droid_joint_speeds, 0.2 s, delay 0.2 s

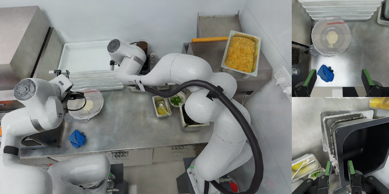R joints 20 21 22 -95 -35 116 -23, 585 51 292, 34 -23 -91, 92 -12 37, 37. L joints 6 -62 7 -160 2 126 11, 345 376 395, 47 1 -89, 0 -100 -1, 91. Camera -123 23 1099, 53 -3 -85, -8 -100 -2

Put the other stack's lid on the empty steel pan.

[-0.32, -0.49, -0.21, -0.59, 0.44, 0.22, 0.33, 0.60, 0.00, 0.00, 0.00, 0.00, 0.00, 0.00, 0.00, 0.00]
